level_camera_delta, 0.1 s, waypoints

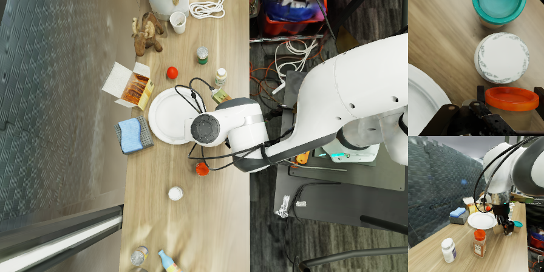R 51 884 172, 16 97 18, 69 2 -72, 50. Camera 932, -1 99 17, 100 1 0

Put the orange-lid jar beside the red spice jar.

R504489498499499497460
